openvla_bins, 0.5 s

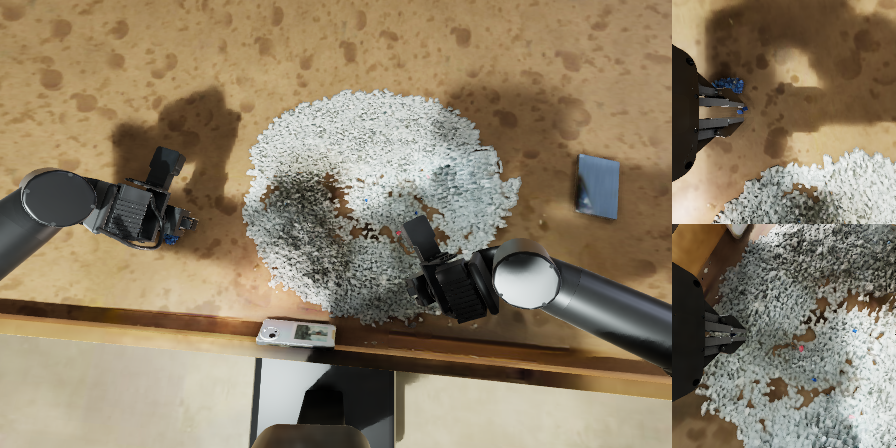R 174 124 710, -8 12 99, 91 -40 12, 6. L -339 -3 746, 2 9 100, 96 28 -5, 17. Camera 762, 1 -19 -98

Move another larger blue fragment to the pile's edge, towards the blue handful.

19 121 124 143 113 94 0 86 155 82 134 129 127 70
